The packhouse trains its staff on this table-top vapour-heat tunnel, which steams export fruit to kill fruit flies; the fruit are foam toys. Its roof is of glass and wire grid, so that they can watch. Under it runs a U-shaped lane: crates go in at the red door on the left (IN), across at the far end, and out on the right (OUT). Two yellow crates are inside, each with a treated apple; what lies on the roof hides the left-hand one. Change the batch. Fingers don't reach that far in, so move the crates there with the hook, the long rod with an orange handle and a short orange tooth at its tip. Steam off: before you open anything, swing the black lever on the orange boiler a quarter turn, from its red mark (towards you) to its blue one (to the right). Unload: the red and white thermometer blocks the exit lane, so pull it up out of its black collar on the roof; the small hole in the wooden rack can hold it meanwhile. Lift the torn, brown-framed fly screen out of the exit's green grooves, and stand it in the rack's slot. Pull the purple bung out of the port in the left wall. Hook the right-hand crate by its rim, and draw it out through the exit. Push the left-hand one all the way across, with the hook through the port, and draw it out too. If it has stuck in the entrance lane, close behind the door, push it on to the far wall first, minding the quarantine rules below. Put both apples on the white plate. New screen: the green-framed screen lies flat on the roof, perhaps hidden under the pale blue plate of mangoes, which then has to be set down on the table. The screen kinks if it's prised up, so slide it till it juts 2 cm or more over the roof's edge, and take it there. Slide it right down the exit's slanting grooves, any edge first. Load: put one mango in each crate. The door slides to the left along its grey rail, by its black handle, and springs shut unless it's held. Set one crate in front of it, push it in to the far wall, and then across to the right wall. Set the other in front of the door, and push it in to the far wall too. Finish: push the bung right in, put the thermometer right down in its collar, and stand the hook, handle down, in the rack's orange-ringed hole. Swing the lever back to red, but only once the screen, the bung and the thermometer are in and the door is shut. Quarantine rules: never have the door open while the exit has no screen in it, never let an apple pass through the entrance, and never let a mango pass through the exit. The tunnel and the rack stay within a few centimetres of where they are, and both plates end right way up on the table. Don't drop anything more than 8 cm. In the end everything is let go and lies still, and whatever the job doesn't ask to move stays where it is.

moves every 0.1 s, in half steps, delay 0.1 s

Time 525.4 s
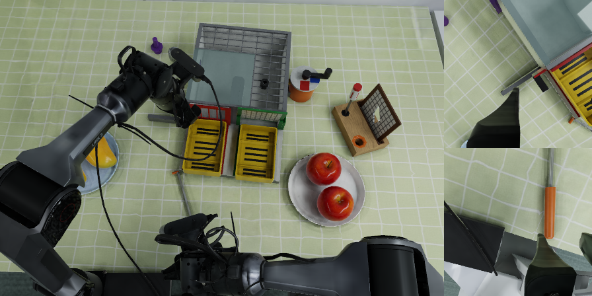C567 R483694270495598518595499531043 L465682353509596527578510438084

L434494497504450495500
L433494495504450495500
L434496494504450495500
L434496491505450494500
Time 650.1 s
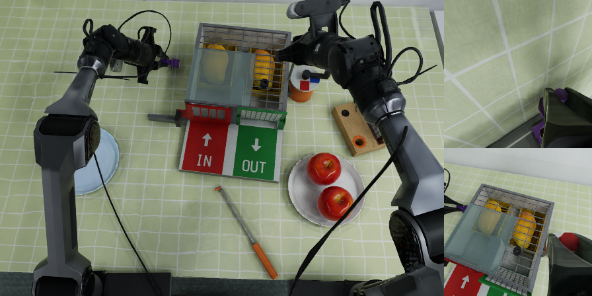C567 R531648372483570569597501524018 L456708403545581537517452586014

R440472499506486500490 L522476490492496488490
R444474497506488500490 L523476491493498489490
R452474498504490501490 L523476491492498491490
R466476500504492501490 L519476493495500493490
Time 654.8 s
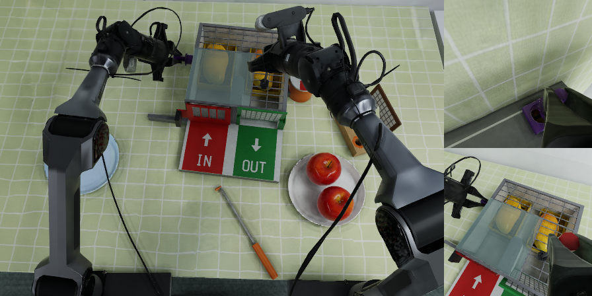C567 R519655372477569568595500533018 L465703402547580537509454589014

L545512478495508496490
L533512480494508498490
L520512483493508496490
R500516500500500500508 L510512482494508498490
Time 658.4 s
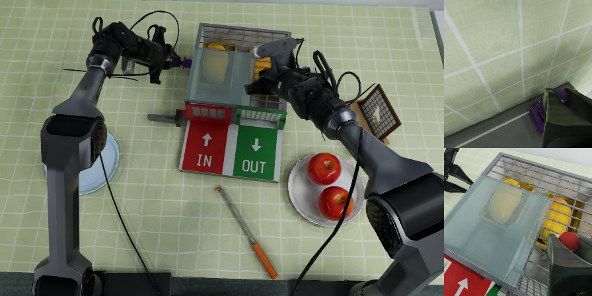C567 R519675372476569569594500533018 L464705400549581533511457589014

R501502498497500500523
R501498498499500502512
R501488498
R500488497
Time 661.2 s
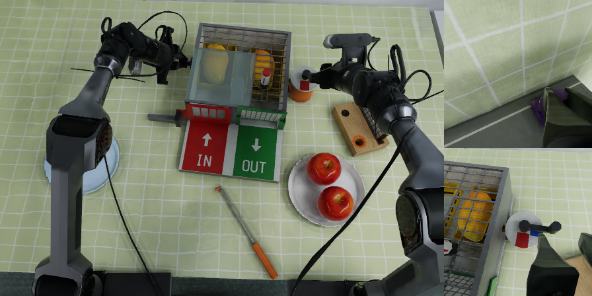C567 R558675373497575566600500505040 L470705400549581532512457590014

R516516503 L520500501
R510512503 L517502502
R506510502 L517500502
R503508503 L517500502
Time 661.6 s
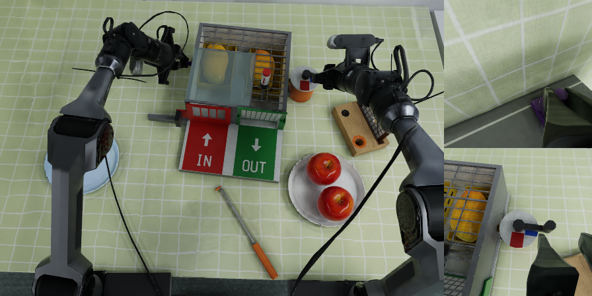C567 R560676373498575566600500504040 L470705400549581532512457590014

R500508503 L517500502
R500508503 L518500500
R500508503 L518500500
R500504503 L516500500
L516500500
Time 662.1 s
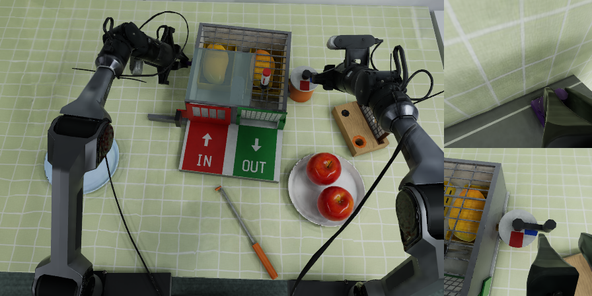C567 R560677374498576565600500504040 L470705400549581532512458590014

L516500500
L516500500
L516500500
L516500500
R499514510 L516500500
R499526523 L516500500
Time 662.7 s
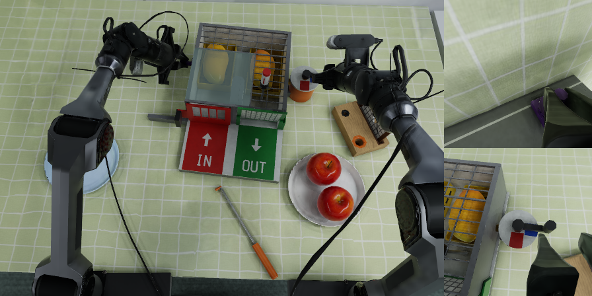C567 R560678374498576565600500504040 L470705400549581532512458590014

R497534531 L516500500
R495530533 L516500500
R495524530 L516500500
R496510520 L516500500
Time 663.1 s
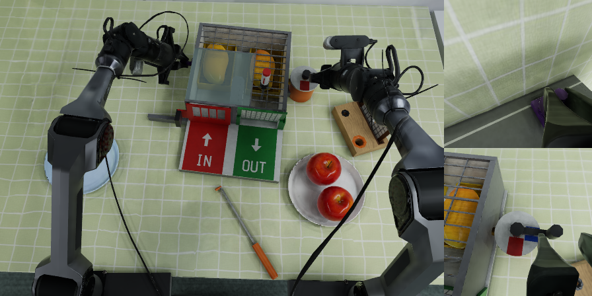C567 R560684378498577564600499503040 L470705400549581532512458590014

R494508516 L516500500
R494506516 L516500500
R493508518 L516500500
R494508516 L516500500
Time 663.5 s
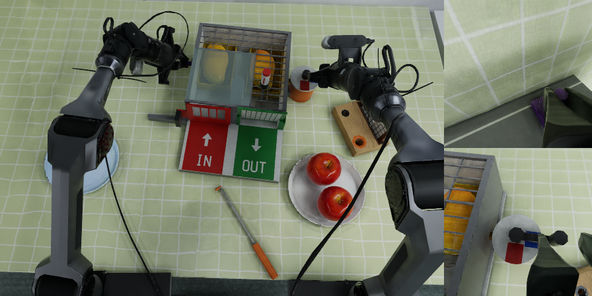C567 R560686380498577564600499503040 L470705400549581532512458590014

R492504512 L516500500
R493498508 L516500500
R493494505 L520500498
R493494505 L525500495
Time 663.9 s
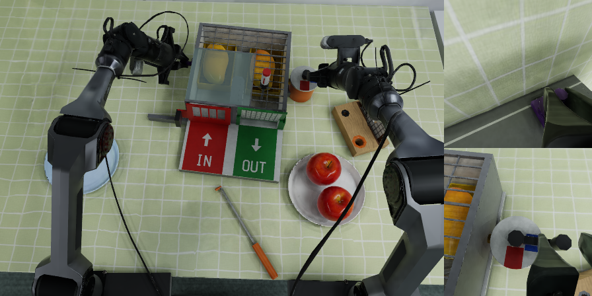C567 R561688381498577564600499503040 L470705400548581532512458590014

R493494505 L528500495
R493494505504500501469 L528498495
R495496503504500501469 L526500494
R496498502503500500484 L526500494
R500498500502500501494 L526500494
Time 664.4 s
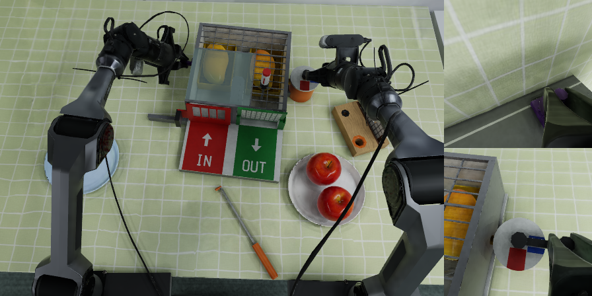C567 R560687382498576565600499504017 L470705400548581533511457590014

R500498500502500501494 L528500495
R502498501503500500494 L528500495
L526500494
L526500494
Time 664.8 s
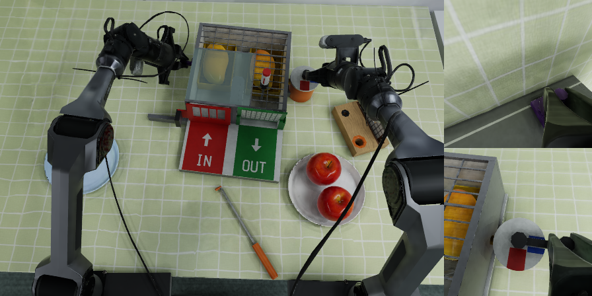C567 R560687382498576565600499504017 L470705400548581533511457590014

L526500494
L526500494
L528500495
L528500495
L526500494
L526500494
L526500494
L526500494
L528500495
L526500494
L526498494
L526500494
L526500494
L515500497
L503502500
R495500485 L503502500501502496519
R489500467 L506502500501502496519
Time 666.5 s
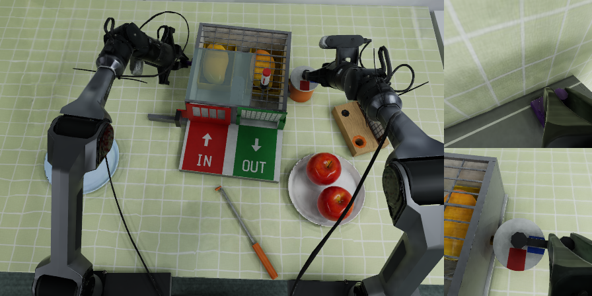C567 R560687382498575566600499504017 L470705400548581533511457589018

R478500455 L504502498498502496513
R468500449 L496506499
R460500455 L474486491
R459500462 L459466483
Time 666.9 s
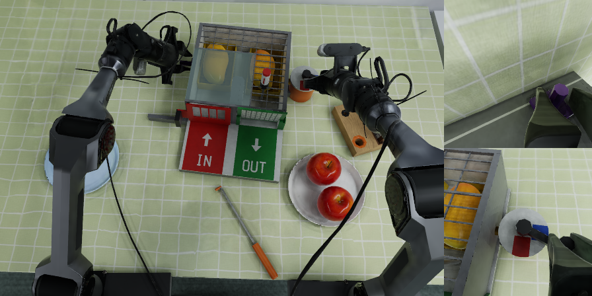C567 R557687376499574567600499503017 L472705400550580533511456589032

R462500470 L457458479
R460500479 L453452484
R459500483 L458458485
R458500485496498502490 L463466484
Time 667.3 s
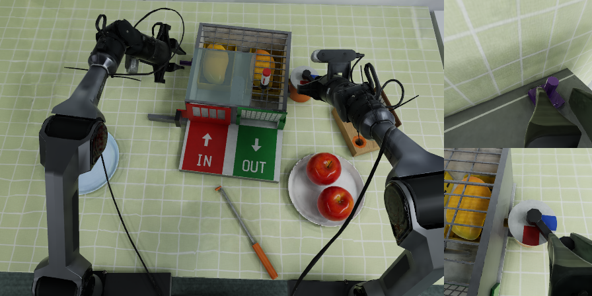C567 R554687373500575566600499501017 L467699398550580533511456589032

R458500488 L469472484
R462498492 L475480489
R463498494 L481486492
R463500497 L485490493
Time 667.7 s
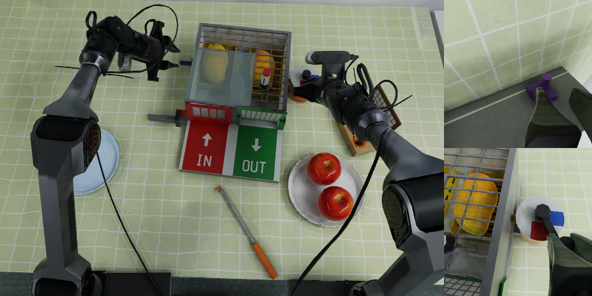C567 R551687371500576565600499502017 L465696397550580533511456589032

R463500500 L487490494
R465500501 L487490494
R466500503 L487490494
R475500505 L488492495
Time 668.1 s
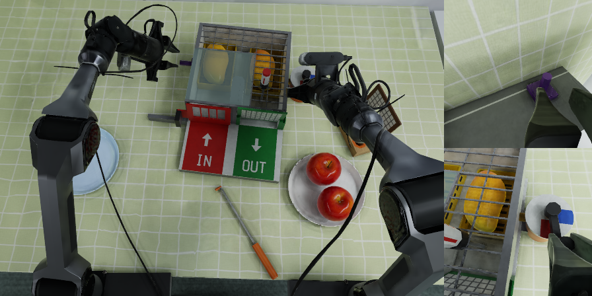C567 R547687371499576565600499503017 L464695396550580533511457589032

R483500504 L493496496
R487500502
R489500504
R489500504
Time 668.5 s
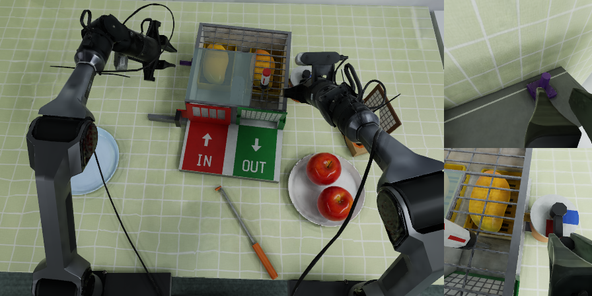C567 R546687371499576565600499503017 L463695396550580532511457589032

R490500502
R492500503
R492500503
R493500502
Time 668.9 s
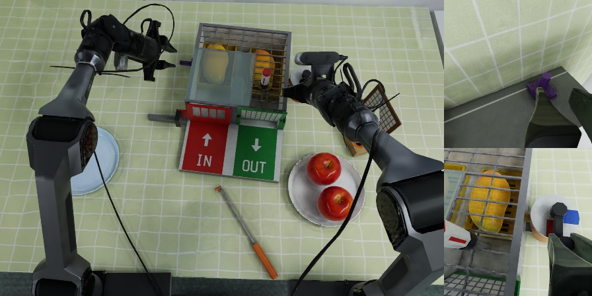C567 R546687371499576565600499502017 L463695396550580532511457589032

R493500502
R492500503
R493500502500498500525
R493500502500498500525
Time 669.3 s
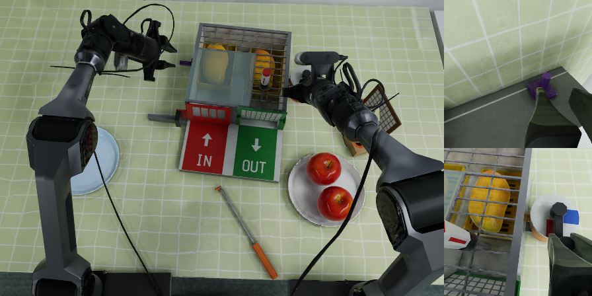C567 R545687371499576565600499502021 L463695396550580532511457589032

R497502500500498500516
R507508492
R512510492495500496500
R512510492495500496500
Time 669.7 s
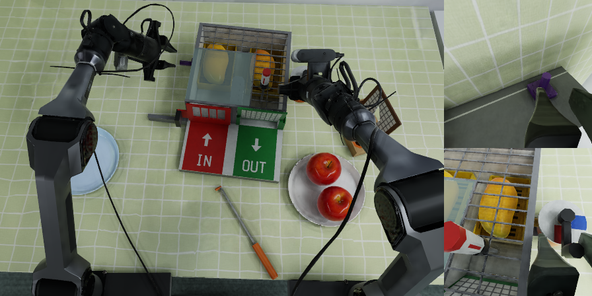C567 R543686372497574567600501503040 L463695396550580532511457589032

R509508492495500496500
R514482483
R518452476
R499422455497500500500
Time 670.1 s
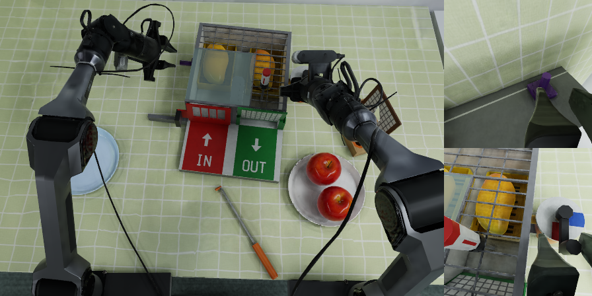C567 R544686371498576565600500503040 L463695396550580532511457589032

R481402439496498502500
R459424431492496503500
R446450428488494505500
R441466428486494507500
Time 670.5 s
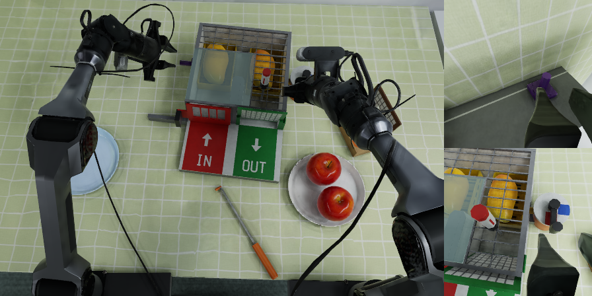C567 R542674362497579562600501503040 L463695396550580532511457589032

R456476449490496505500
R461488448489496504500
R460498439486494504500
R453504428482494503500
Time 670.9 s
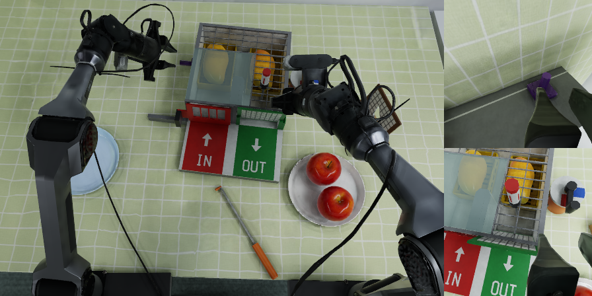C567 R534672351493584555600503508040 L463695396550580532511457589032

R464504443487496502500
R467512443484494500500
R467520437483492498500
R463526426479490497500
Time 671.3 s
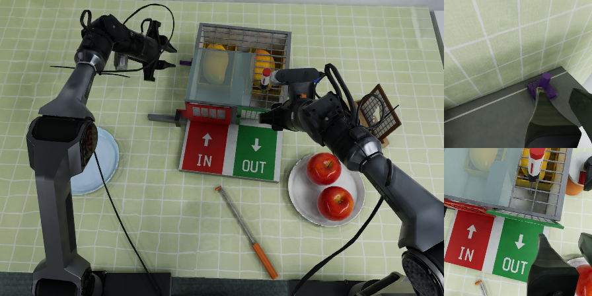C567 R528675342492588546599503512040 L463695396550580532511457589032

R471518441484492500500
R476522442483492498500
R474528438481492497500
R470536427478488495500
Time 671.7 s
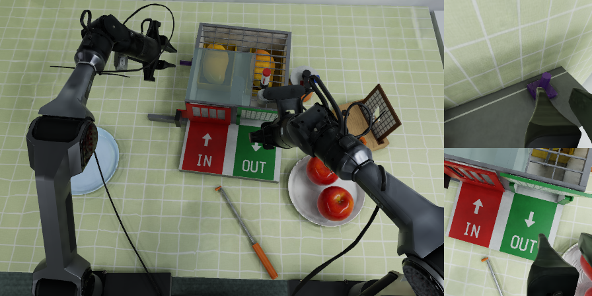C567 R523679332491593535599503517040 L463695396550580532511457589032

R476526442483490496500
R480528441481490494500
R479534435480490493500
R480544422477486490500
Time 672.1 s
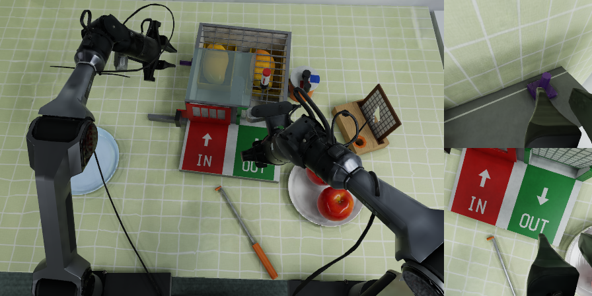C567 R519684322491596526597503523040 L463695396550580532511457589032

R484536439482490493500
R487532436481490492500
R486532430479488490500
R488538419475486489500
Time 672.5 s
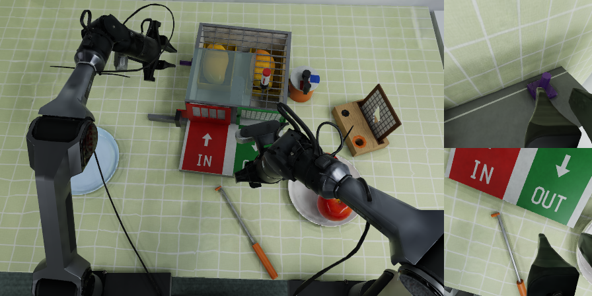C567 R516689312494599515596501529040 L463695396550580532511457589032

R489530436481490492500
R494528434481488492500
R494526424481486489500
R496530412478482486500
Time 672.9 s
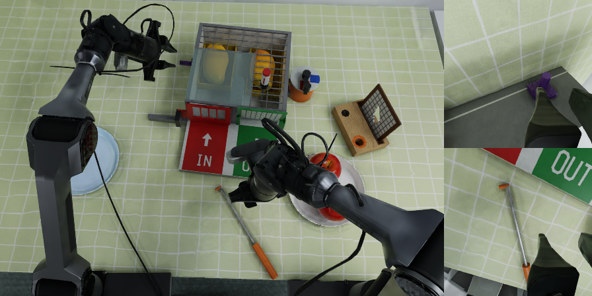C567 R514694302497600505593501536040 L463695396550580532511457589032

R499522431482486490500
R502518436482488490500
R504514440485488490500
R507514440485488490500
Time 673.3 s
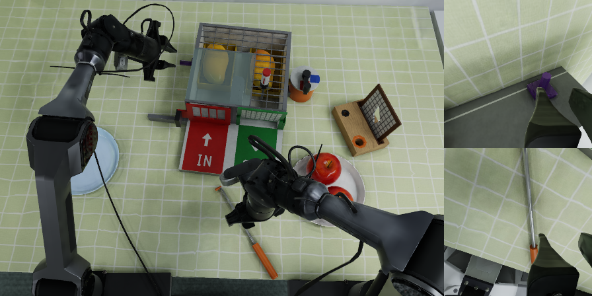C567 R513697291502600496591500542040 L463695396550580532511457589032

R506514444487490491500
R506512453488492492500
R506508468491494492500
R508506472492494493500
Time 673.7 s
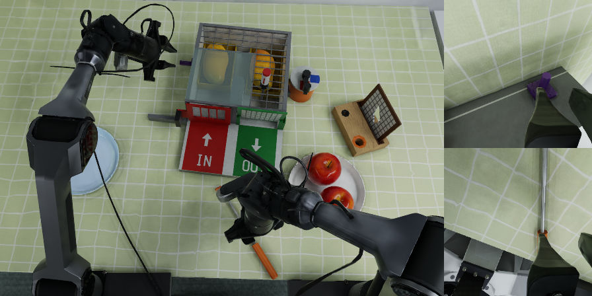C567 R513698284505599490589500546040 L463695396550580532511457589032

R508504475492494493500
R507504474494494495500
R507504474494494495500
R508506472492494493500
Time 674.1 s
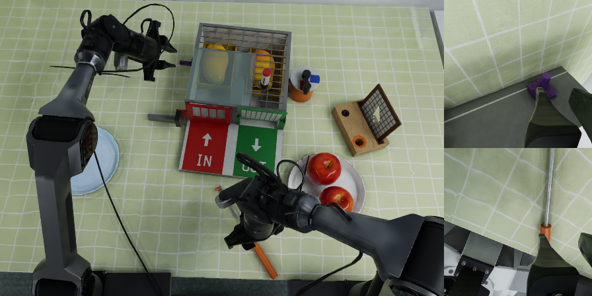C567 R513699281507599488587500549040 L463695396550580532511457589032

R508504472492496493500
R507504480494496495500
R507504485497498495500
R506504490
